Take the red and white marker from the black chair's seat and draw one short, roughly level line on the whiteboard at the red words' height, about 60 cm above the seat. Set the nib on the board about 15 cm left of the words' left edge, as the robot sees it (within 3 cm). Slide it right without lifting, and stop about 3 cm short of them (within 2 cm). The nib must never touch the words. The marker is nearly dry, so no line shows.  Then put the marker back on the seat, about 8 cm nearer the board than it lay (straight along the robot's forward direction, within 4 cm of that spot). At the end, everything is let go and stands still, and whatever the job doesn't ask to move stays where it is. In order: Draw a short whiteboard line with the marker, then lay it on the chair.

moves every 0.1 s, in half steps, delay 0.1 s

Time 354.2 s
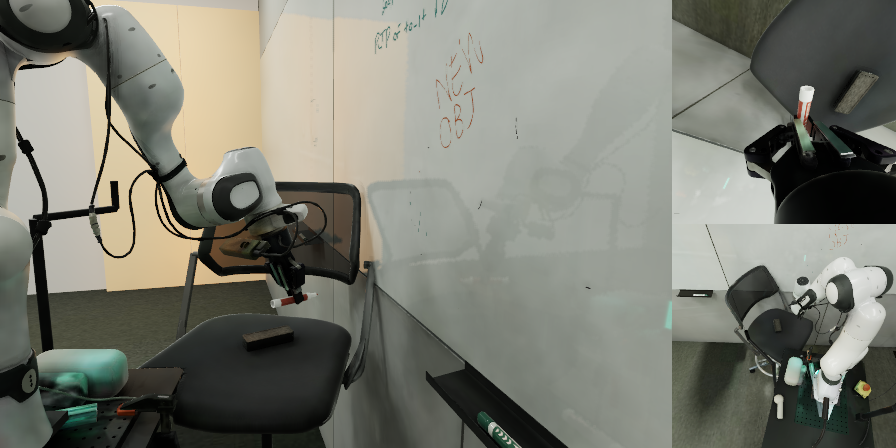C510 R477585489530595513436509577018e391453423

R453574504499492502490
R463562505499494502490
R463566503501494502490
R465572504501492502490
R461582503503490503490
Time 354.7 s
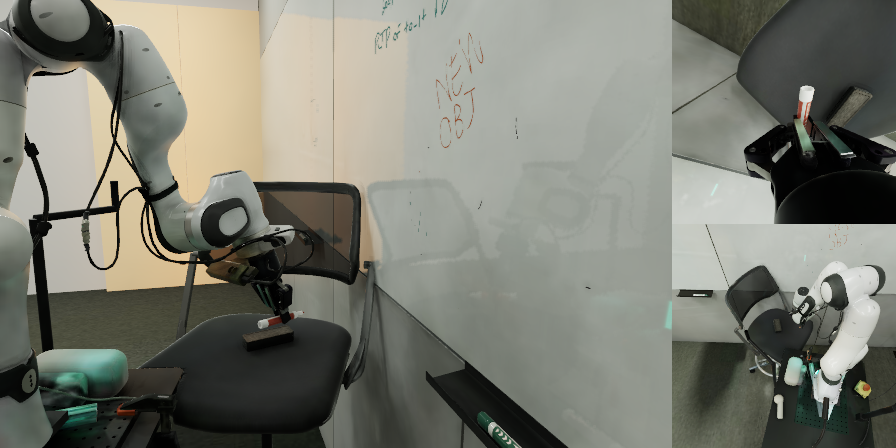C510 R469597489528594518432506573018e395456428

R470568501501492502490
R477574501502490501490
R483572501502490501490
R487572500502488501490
R492568498502490501490
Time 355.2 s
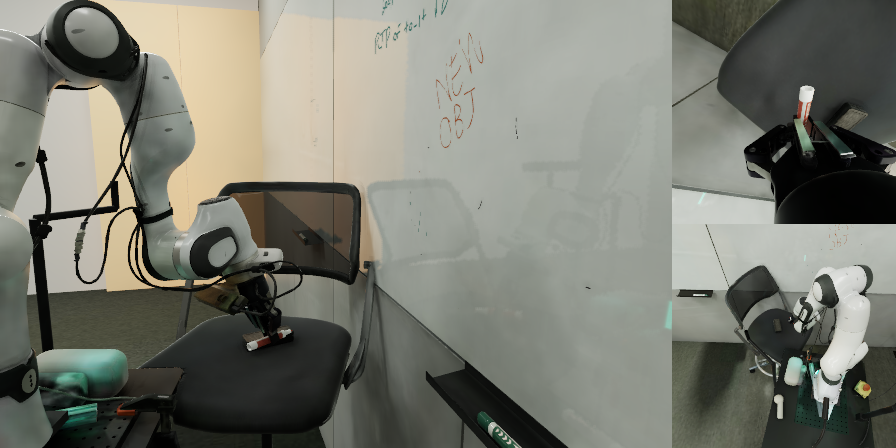C510 R463608490527594523429503571018e400460435

R498560499500490500490
R500552500499492502490
R501544504499492502490
R506530506499494502490
R510526507
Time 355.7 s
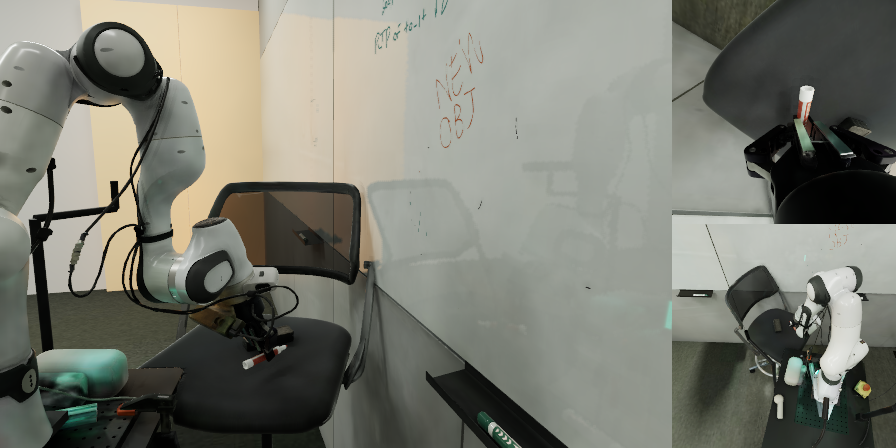C510 R460617488525593527427500568018e406466440

R510524509498494499490
R510526509498494499490
R508528509498494499490
R508528507498494501490
R510528507
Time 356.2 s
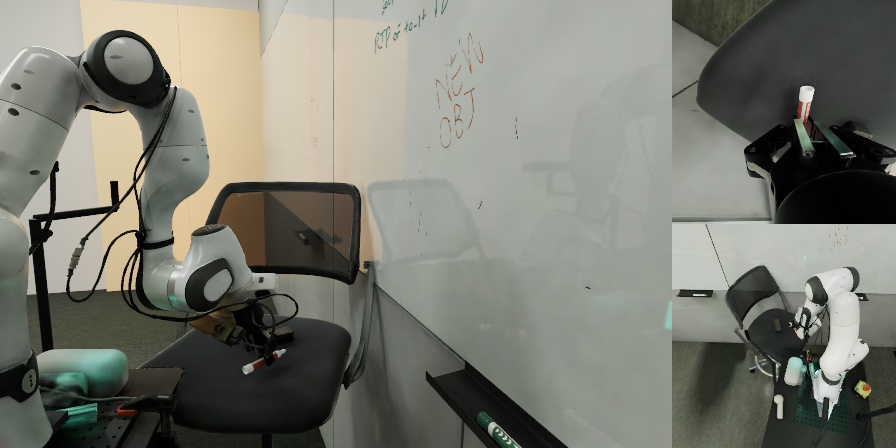C510 R460620489525592529426499567018e409468442

R512522508
R512516508
R510514509
R508512509
R508510509
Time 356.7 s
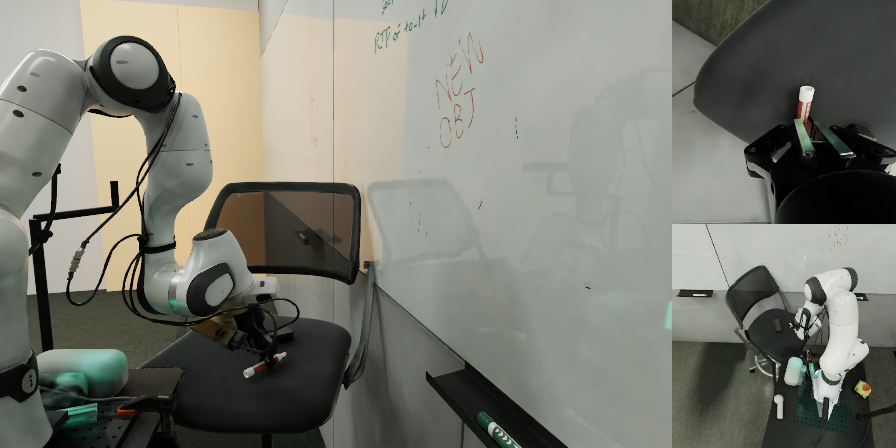C510 R461622489525592529426499567018e410470443

R508510507
R507510504
R506510502
R502506501
hold
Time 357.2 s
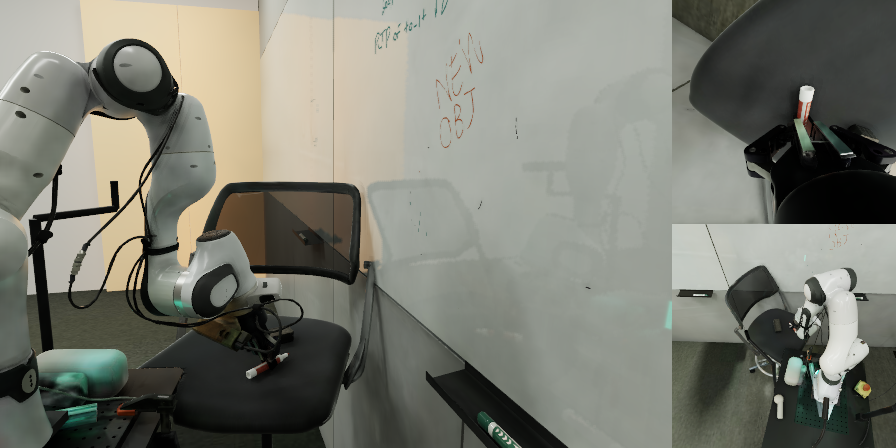C510 R462623490525593528424500565018e411471444

hold
hold
hold
hold
hold
hold
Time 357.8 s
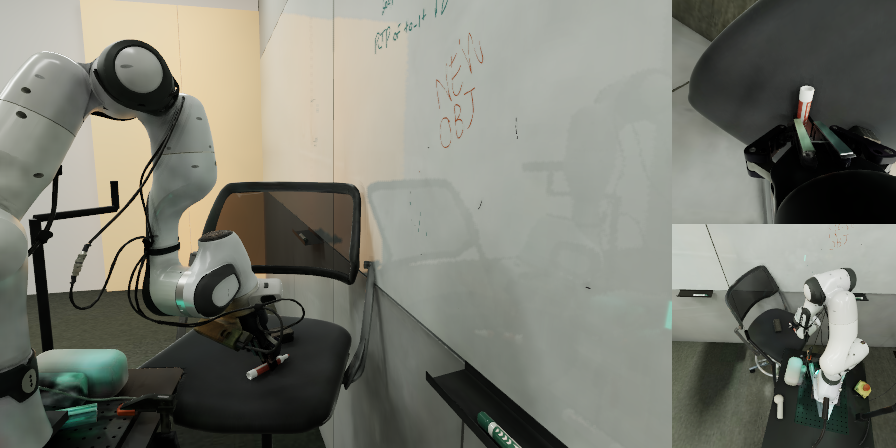C510 R462623490524593528424500565018e411471444

hold
hold
hold
R499498498500500500514
R499498498500500500514
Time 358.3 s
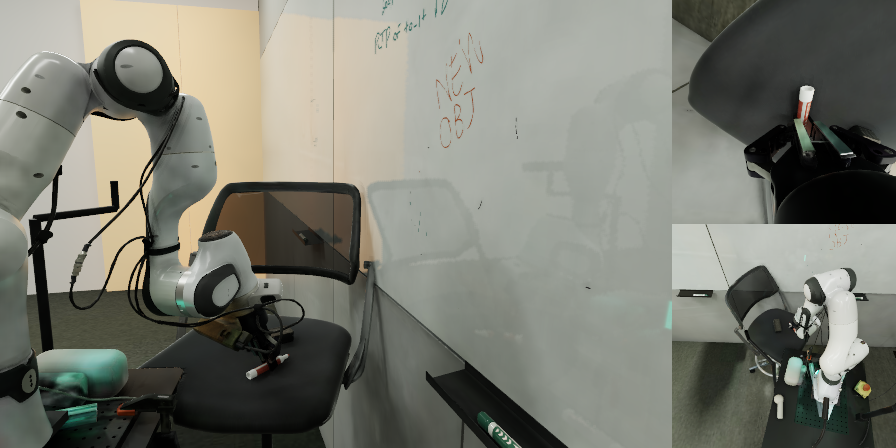C510 R462623490524593528425500566018e411471444

R499498498500500500514
R499498498500500500507
hold
hold
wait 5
R500480500
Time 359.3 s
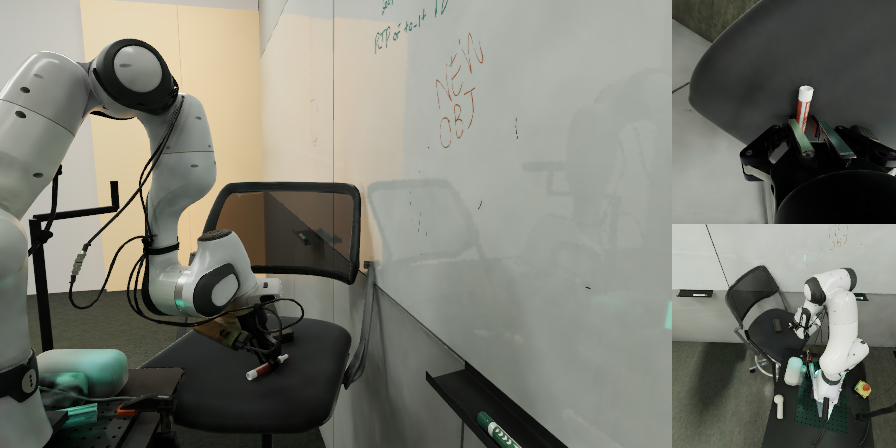C510 R461623490524593528425500566032e411470443

R500460500
R504426501
R503400503
R506386506502500499540
R510382507502500499540
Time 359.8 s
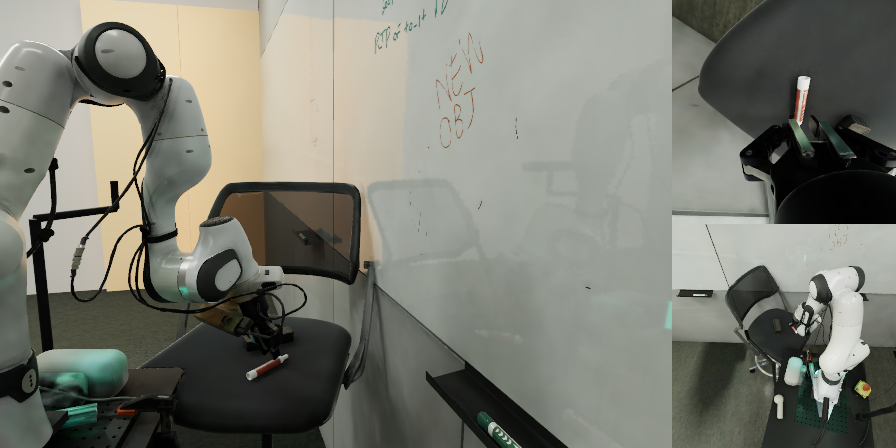C510 R462614491524593528424500565034e408465437

R506416502501502498540
R503452497500502500540
R496484499500500500535
R490502505501500502526
R493506508501500502517
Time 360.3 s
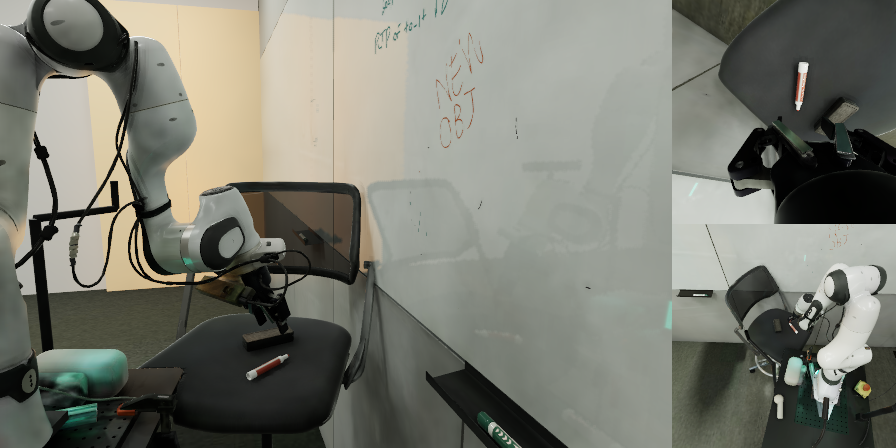C510 R464601490525593528424501565081e402457424

R495506511501500502508
R499504510
R502504507
R503504505
R505504504
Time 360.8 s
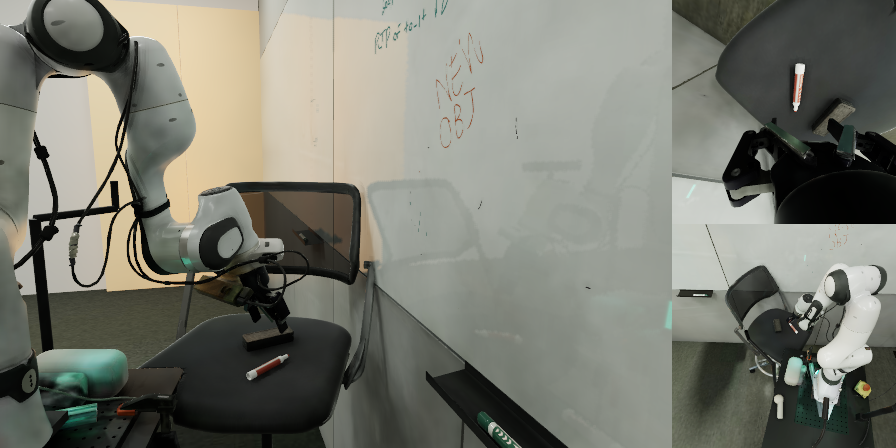C510 R463601491524593528424500565089e402457424

R505504504
R505504506
R505502506
R503500503
hold
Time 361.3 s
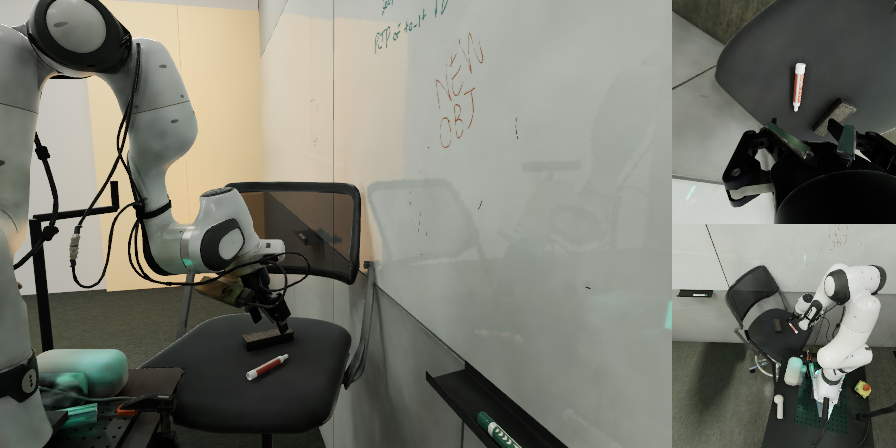C510 R463602491524593528424500565089e402458424

hold
hold
hold
hold
hold
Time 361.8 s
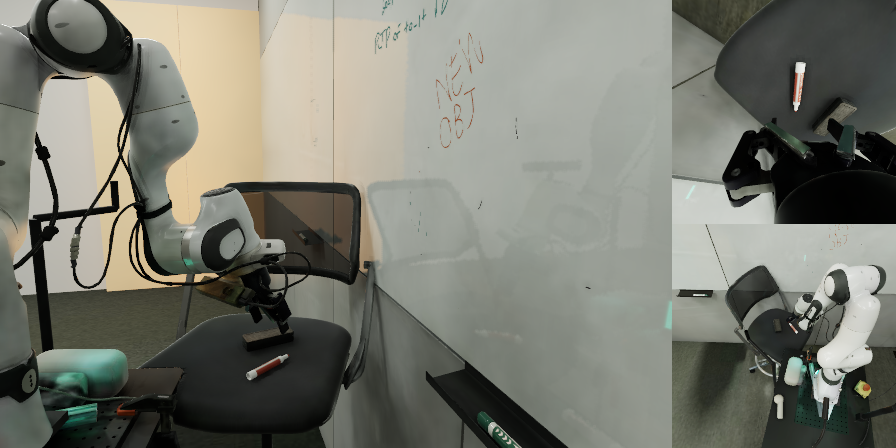C510 R464602491524593528424500565089e403458424

hold
hold
hold
hold
hold
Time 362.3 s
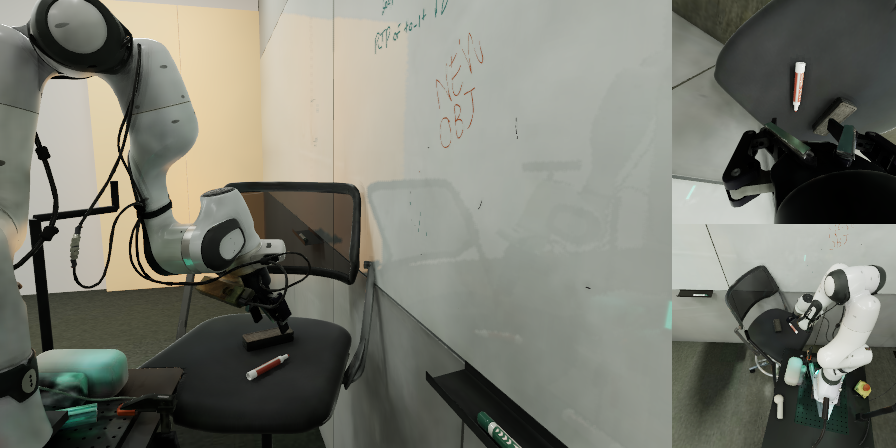C510 R464602491524593528425499566089e403458424

hold
hold
hold
hold
hold
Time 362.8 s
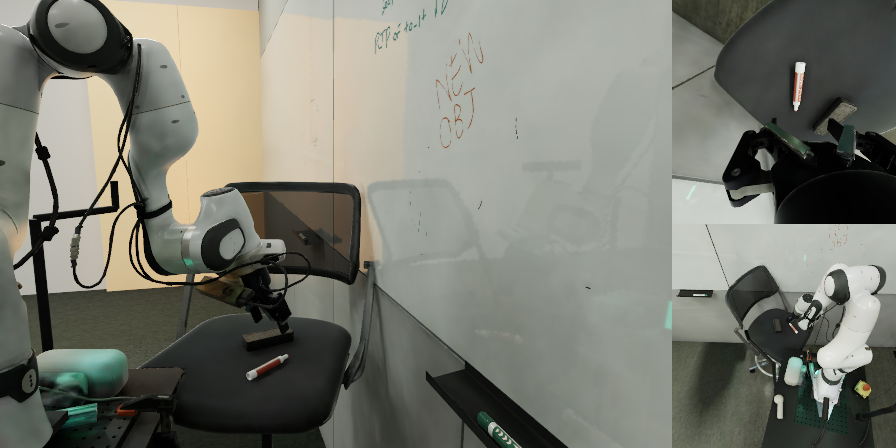C510 R464602491524593528425499566089e403458424

done
